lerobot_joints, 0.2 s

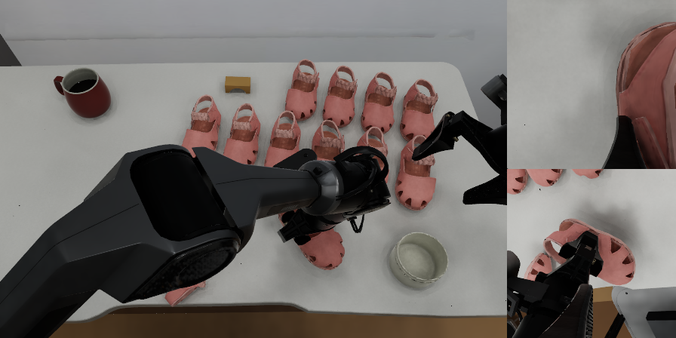R joints -14 94 -44 38 53 -12, 270 -256 226, 10 47 -88, -45 -76 -46, 97. L joints -61 146 -103 21 54 -107, 269 -76 80, 23 13 -96, 53 -85 1, 57. Camera -8 24 712, 52 -1 -86, -3 -100 0
{"right_j1.pos": -14.4, "right_j2.pos": 94.4, "right_j3.pos": -44.4, "right_j4.pos": 37.9, "right_j5.pos": 53.0, "right_j6.pos": -11.6, "right_grip.pos": 97, "left_j1.pos": -61.2, "left_j2.pos": 146.4, "left_j3.pos": -103.1, "left_j4.pos": 20.9, "left_j5.pos": 53.8, "left_j6.pos": -107.1, "left_grip.pos": 57}

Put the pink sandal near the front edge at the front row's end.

{"right_j1.pos": -14.4, "right_j2.pos": 94.4, "right_j3.pos": -44.4, "right_j4.pos": 37.9, "right_j5.pos": 53.0, "right_j6.pos": -11.6, "right_grip.pos": 97, "left_j1.pos": -61.3, "left_j2.pos": 145.4, "left_j3.pos": -102.6, "left_j4.pos": 19.8, "left_j5.pos": 54.9, "left_j6.pos": -105.9, "left_grip.pos": 16}
